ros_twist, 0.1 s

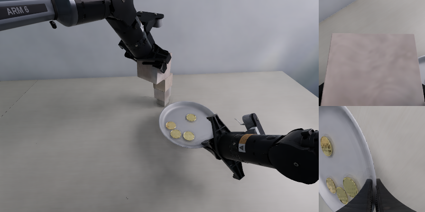R 245 -151 67, 55 34 -76, -66 -38 -65, 3. L 442 7 218, 46 -29 -84, -56 -82 -3, 79. Camera 16 -16 443, 72 1 -69, -1 -100 -2

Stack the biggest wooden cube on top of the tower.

right_twist: {linear: {x: 0.000, y: 0.000, z: 0.000}, angular: {x: 0.00, y: 0.00, z: 0.00}}
right_gripper: {position: 0.000}
left_twist: {linear: {x: 0.033, y: -0.023, z: -0.016}, angular: {x: -0.02, y: -0.06, z: 0.01}}
left_gripper: {position: 0.038}
